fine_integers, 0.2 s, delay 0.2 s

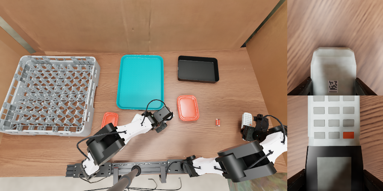R 155 -578 107, 31 -9 -95, -31 -95 -1, 53. L 245 -128 15, 17 -27 -95, -85 -53 0, 44. Camera 54 -33 945, 37 0 -93, -4 -100 -1
15535,-57818,10737,30216,-4759,5038,5280,24461,-12812,1458,25898,-14255,4160,4412

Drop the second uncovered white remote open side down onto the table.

15534,-57813,10740,30205,-4772,5053,8562,24594,-13007,1460,25891,-14264,4230,6422
